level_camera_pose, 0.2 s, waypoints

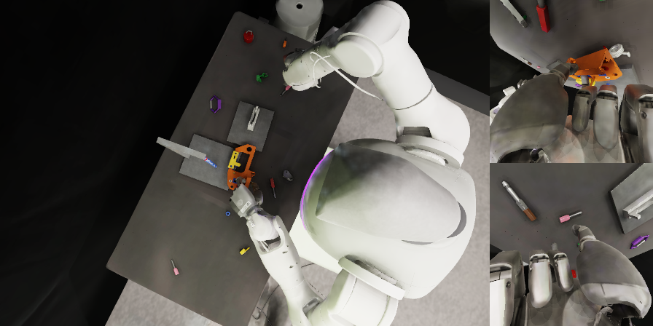R 180 1013 441, 16 98 -14, -26 -9 -96, 49, tips -58 -57 202, -55 -115 202, -29 -70 100, -9 -76 95, 8 -85 85. L 12 1030 24, 13 88 46, -95 -2 30, 14, tips -43 85 191, -41 107 191, -23 78 97, -4 79 90, 17 85 83. Camera 1089, 0 100 9, 100 0 0
R545753360516598486474491404049t500500500i500500500m500500500r500500500l500500500 L503757256513588546405498530014t500500500i500500500m500500500r500500500l500500500

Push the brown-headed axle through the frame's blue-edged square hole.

R548754361519597486468492405051i500501500 L503757256512588546405498530000
